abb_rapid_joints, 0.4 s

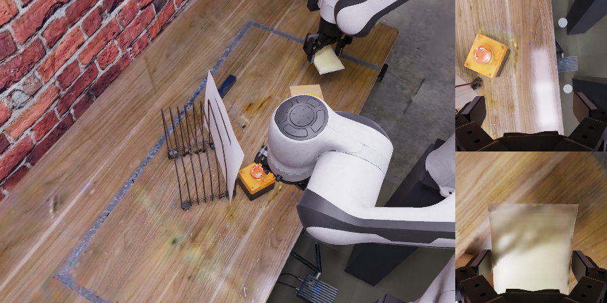R joints -18 1 4 -145 -1 147 -16, 449 -367 129, 1 -1 -100, -68 -73 0, 78. L joints -1 -30 -12 -157 -25 130 54, 360 130 242, 4 -24 -97, -99 8 -6, 85. Camera 273 550 996, 26 -47 -84, -88 -48 0
T_ROB_R: MoveAbsJ [-18.3,0.9,4.1,-144.8,-0.8,146.6,-16.0], vmax, fine, tool0;
T_ROB_R: g_MoveTo 78.2;
T_ROB_L: MoveAbsJ [-0.9,-30.4,-11.5,-157.2,-24.8,129.7,54.2], vmax, fine, tool0;
T_ROB_L: g_MoveTo 85.0;

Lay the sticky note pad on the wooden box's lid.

T_ROB_R: MoveAbsJ [-13.8,-4.1,9.0,-147.9,1.4,143.7,1.1], vmax, fine, tool0;
T_ROB_R: g_MoveTo 38.3;
